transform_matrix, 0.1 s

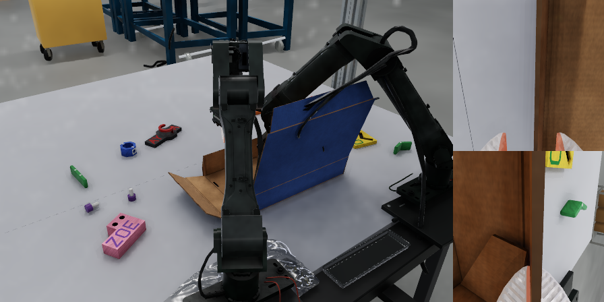R 222 -180 74, -4 -84 -54, -3 -54 84, 2. L 393 44 82, 2 1 -100, -100 0 -2, 29. Camera -404 589 625, 71 -48 -51, -56 -83 0
right matrix: 0.999 -0.028 -0.043 0.222 -0.051 -0.539 -0.841 -0.180 0.001 0.842 -0.540 0.074; gripper: 0.002
left matrix: -0.005 -1.000 0.023 0.393 -1.000 0.005 0.008 0.044 -0.008 -0.023 -1.000 0.082; gripper: 0.029

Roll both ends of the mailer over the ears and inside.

right gripper: 0.000
left matrix: 0.093 -0.995 -0.043 0.381 -0.995 -0.091 -0.052 0.059 0.048 0.048 -0.998 0.106; gripper: 0.030
